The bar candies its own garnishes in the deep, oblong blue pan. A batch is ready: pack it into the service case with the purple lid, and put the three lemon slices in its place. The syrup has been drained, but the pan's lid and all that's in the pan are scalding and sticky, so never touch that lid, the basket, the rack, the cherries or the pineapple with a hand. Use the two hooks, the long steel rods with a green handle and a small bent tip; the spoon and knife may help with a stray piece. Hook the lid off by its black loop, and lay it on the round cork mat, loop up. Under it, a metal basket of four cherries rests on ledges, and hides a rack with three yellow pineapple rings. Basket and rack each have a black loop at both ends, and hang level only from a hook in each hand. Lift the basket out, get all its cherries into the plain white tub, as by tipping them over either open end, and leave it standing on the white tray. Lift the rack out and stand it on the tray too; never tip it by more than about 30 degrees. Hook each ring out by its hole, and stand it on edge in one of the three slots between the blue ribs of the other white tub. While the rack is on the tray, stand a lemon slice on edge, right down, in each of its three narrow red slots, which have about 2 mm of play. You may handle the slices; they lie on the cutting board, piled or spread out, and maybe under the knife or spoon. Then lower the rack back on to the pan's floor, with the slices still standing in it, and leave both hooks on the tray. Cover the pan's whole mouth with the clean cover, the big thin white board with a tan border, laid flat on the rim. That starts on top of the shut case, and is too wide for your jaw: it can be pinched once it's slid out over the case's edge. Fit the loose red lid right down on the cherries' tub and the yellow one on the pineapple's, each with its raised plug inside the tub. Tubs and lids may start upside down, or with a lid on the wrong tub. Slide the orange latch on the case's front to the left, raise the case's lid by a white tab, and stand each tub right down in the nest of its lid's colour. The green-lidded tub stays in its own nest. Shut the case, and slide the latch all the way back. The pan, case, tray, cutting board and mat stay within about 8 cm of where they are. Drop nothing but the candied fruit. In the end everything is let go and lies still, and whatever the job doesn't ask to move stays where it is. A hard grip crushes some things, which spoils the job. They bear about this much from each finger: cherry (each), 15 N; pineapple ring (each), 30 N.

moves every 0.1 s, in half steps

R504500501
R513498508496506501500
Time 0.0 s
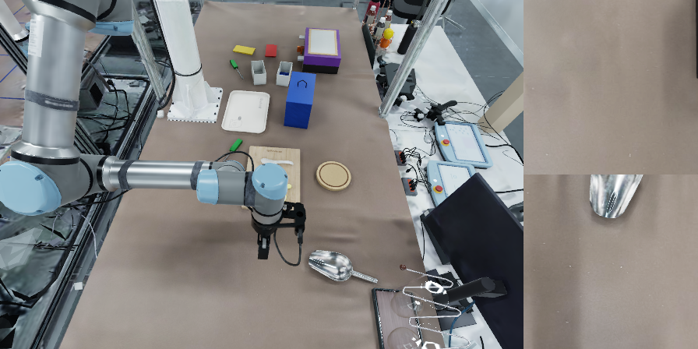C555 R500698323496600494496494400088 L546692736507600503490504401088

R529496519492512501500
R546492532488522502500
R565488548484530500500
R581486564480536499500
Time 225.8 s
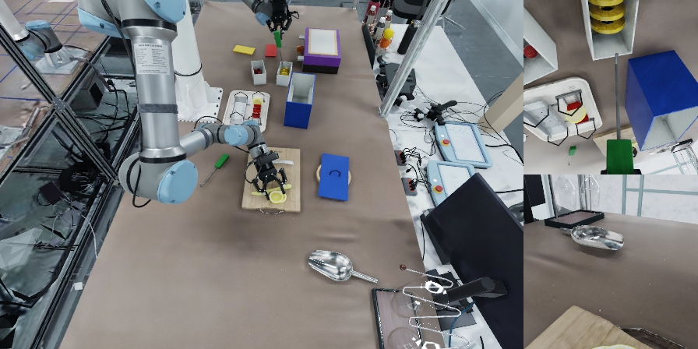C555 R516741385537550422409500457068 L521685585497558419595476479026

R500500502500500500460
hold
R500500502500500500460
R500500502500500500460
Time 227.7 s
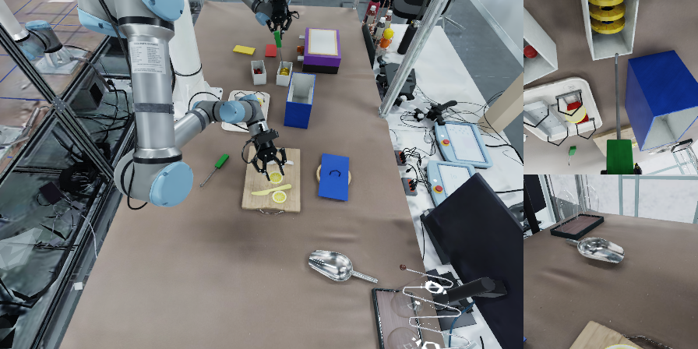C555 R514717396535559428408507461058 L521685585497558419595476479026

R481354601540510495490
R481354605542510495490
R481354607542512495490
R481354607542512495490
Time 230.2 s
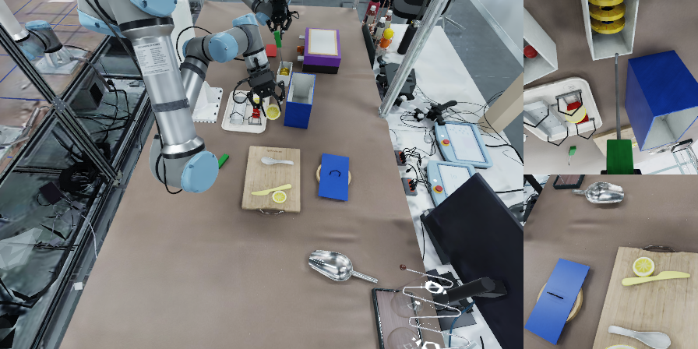C555 R511678441532588466405528484058 L521685585497558419595476479026

R522618660547506502490
R518628675551506504490
R509636686555506505490
R500640693558506509490
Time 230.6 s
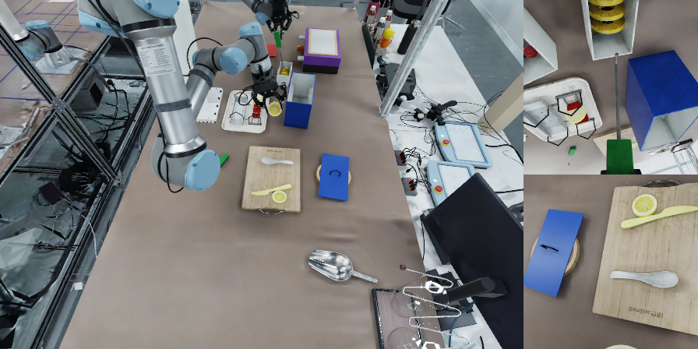C555 R514693461530594484405529493058 L521685585497558419595476479026

R489640697560506511490
R478638694560506515490
R466634690561506517490
R454628679559504519490
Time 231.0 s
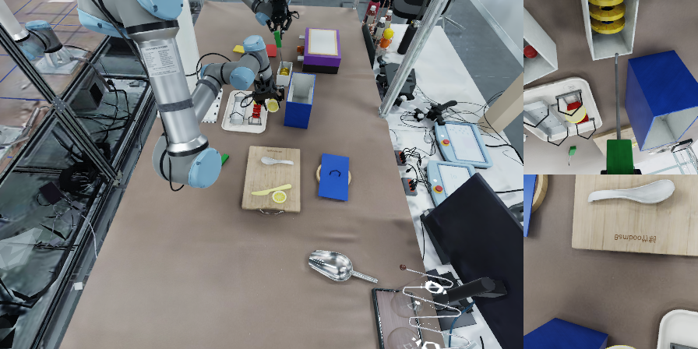C555 R512709484525596508403525502058 L521685585497558419595476479026

R445620668557504521490
R437612653553502523490
R431600638551502524490
R426590620547500524490
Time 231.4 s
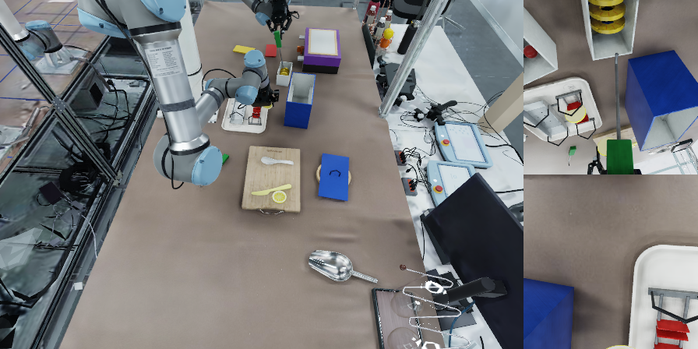C555 R506723504517594529401515508058 L521685585497558419595476479026

R426578602541500523490
R430566585537500522490
R436554569531498520490
R446542553524498517490
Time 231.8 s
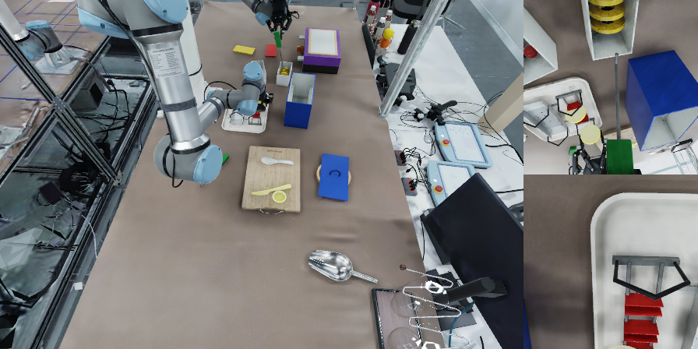C555 R498731515509589544401505510058 L521685585497558419595476479026

R460530537518498512490
R473520524511500509490
R483514512507500505490
R489508507
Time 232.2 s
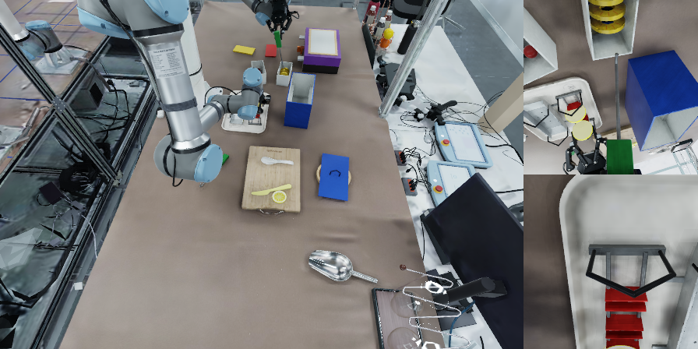C555 R494734518505587549400500509058 L521685585497558419595476479026

R492506503
R494504503
R496504501
R496504501
R496504501
R496504501
R496504501
R496504501
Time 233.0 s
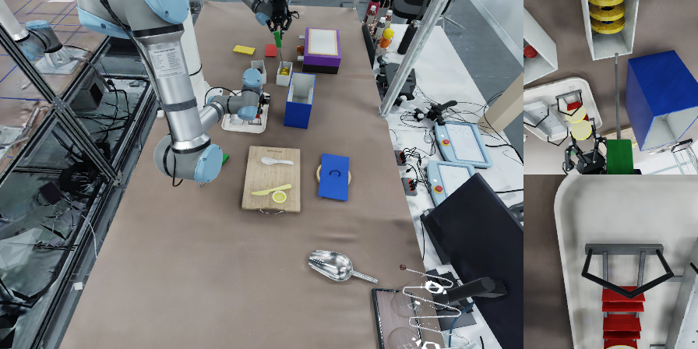C555 R494734518505586550400500509058 L521685585497558419595476479026

hold
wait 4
R502502500
hold
R502506500
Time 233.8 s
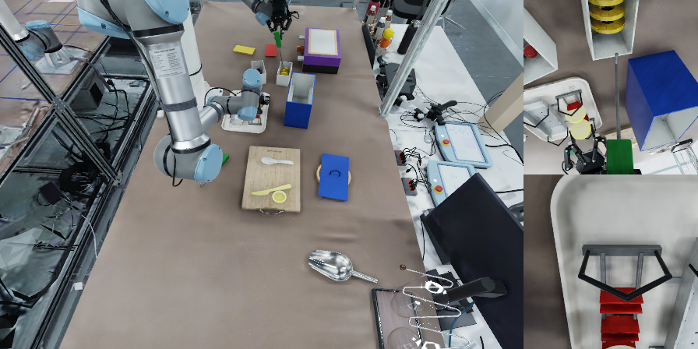C555 R493735518504587550400500509058 L521685585497558419595476479026

R502506500
R500506500
R500506502
R500506502
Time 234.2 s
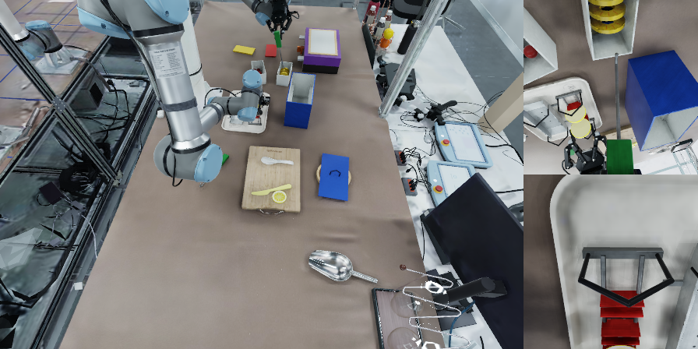C555 R494736518504587550400500509058 L521685585497558419595476479026

R500506502
R500506502
R500506502
R500506502
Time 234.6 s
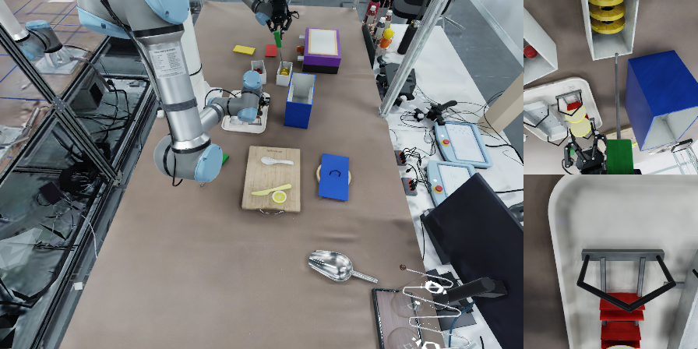C555 R493736518504587550400500509058 L521685585497558419595476479026

R500506502
R500506502
R500506502
R500506502
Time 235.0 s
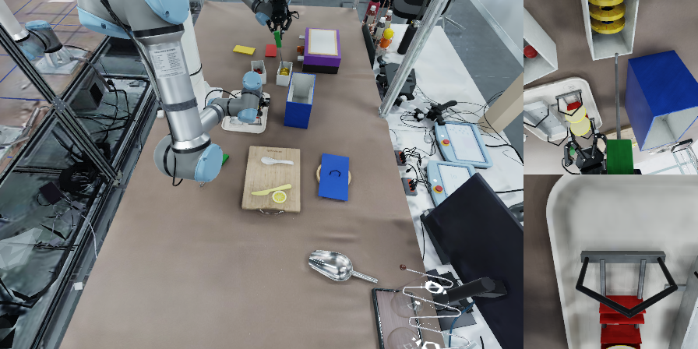C555 R493737518504587550400500509058 L521685585497558419595476479026

R500506502
R500506502
R500508502
R500508502
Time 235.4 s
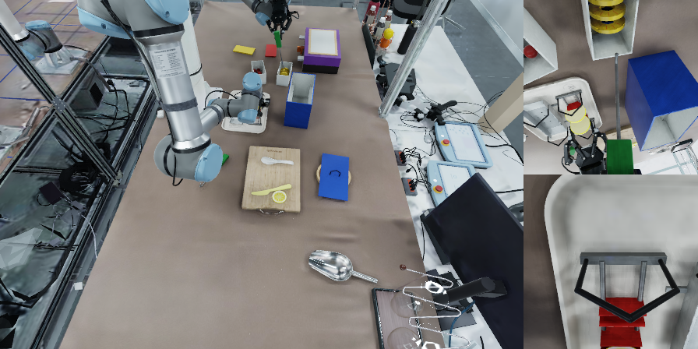C555 R493738518504587550400500509058 L521685585497558419595476479026

R500508502
R500508502
R500504502
R500504502
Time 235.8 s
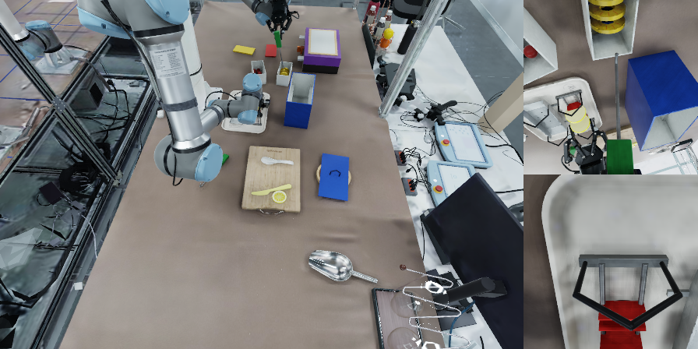C555 R493739518504587550400500509058 L521685585497558419595476479026

R500504502
R500506502
R500506502
R500506502
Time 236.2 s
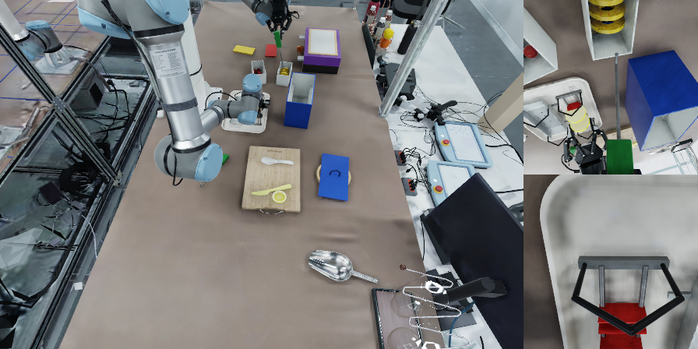C555 R493740518504587550400500509058 L521685585497558419595476479026

R500506502
R500506502
R500508502
R500508502
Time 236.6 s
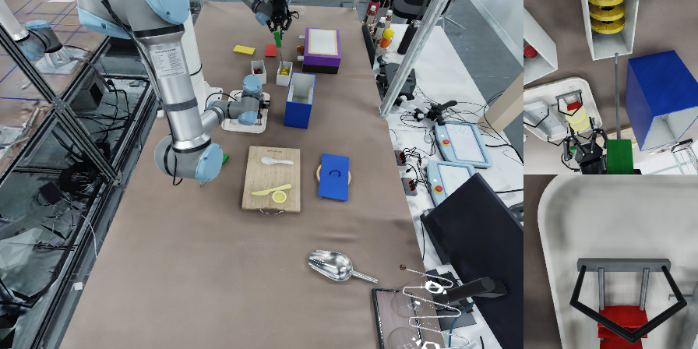C555 R493741518504587550400500509058 L521685585497558419595476479026

R500508502
R500506502
R500506502
R502504502
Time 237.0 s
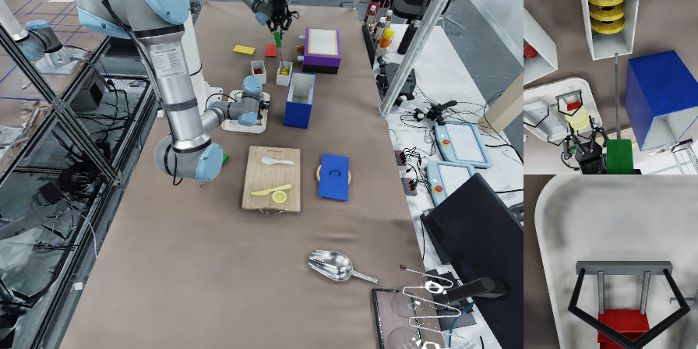C555 R493742518504587550400500509058 L521685585497558419595476479026

hold
hold
hold
hold
hold
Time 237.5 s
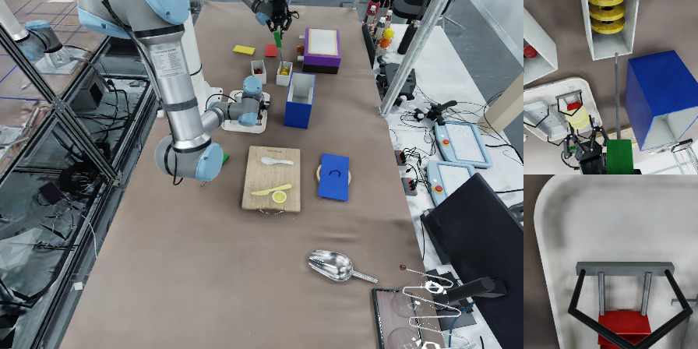C555 R494743518504587550400500509058 L521685585497558419595476479026

R500498502500500500514
R500498500500500500511
R500500500498500500511
R500500500498500500511
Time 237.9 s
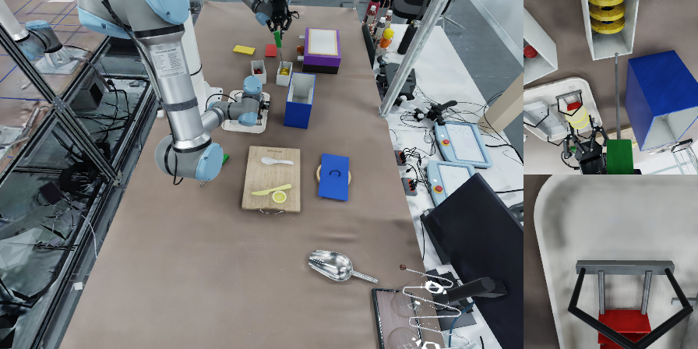C555 R494742518504587550400500509064 L521685585497558419595476479026

R500500500498500500510
hold
hold
hold
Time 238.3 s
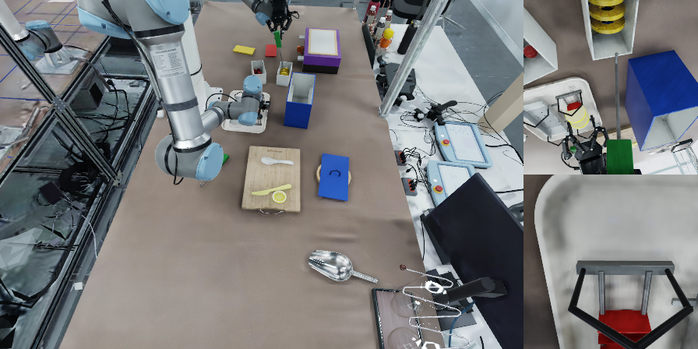C555 R494743518504587549400499509068 L521685585497558419595476479026

hold
hold
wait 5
R498464482
R496426466
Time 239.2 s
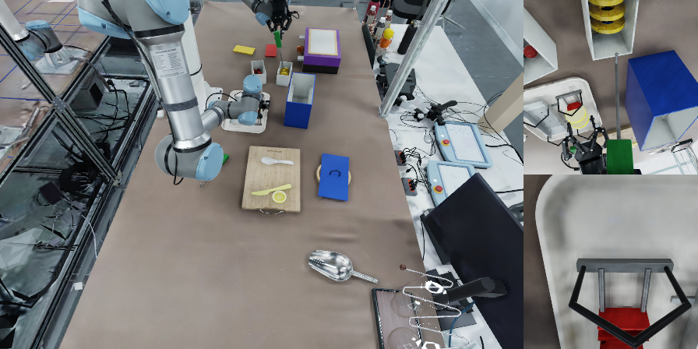C555 R493741518504587549400500509068 L521685585497558419595476479026

R497398462
R499380462
R503376459496500499500
R504376455490502497500
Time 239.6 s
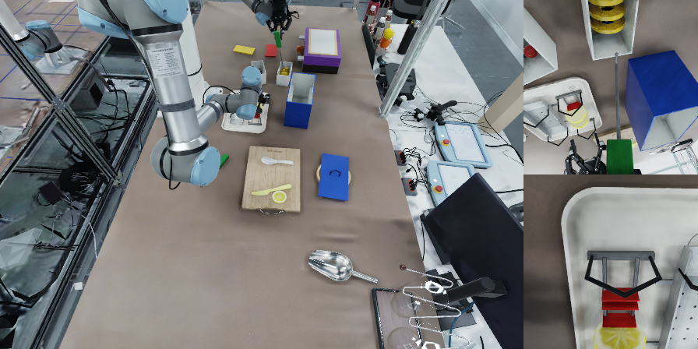C555 R493728514504587549400500509068 L521685585497558419595476479026

R510374438481502494500
R514372422473504493500
R519368409467504492500
R520366401465504490500
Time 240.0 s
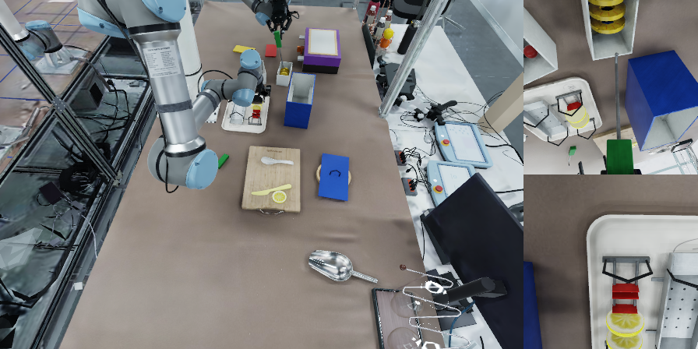C555 R495712506507591540401503510068 L521685585497558419595476479026

R521366395463504491500
R521366393462504489500
R520366391462504489500
R521364393462504489500
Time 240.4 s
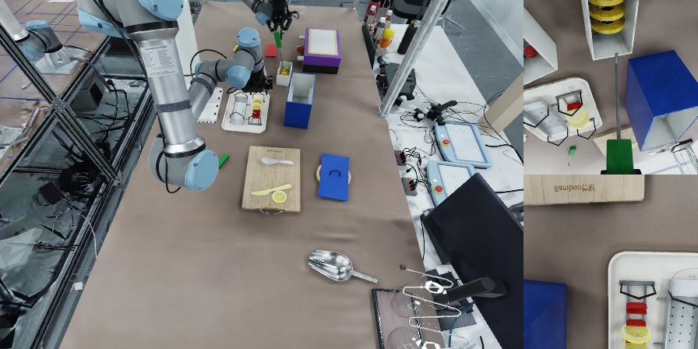C555 R497698495511596527401509511068 L521685585497558419595476479026

R516396417471504492500
R511428442479502495500
R506458467488502498500
R504478483494502499500
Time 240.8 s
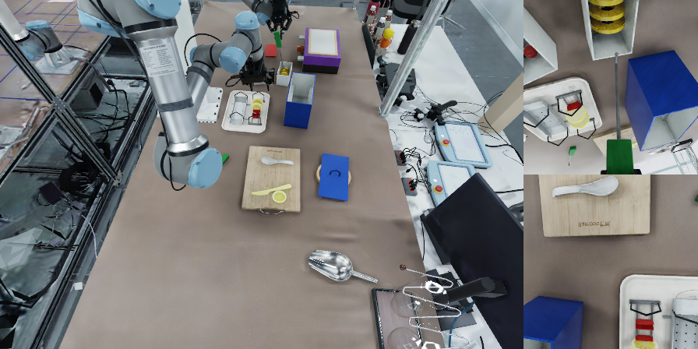C555 R499687486515598516401513511068 L521685585497558419595476479026

R503488492
R501494496
R502496498
hold
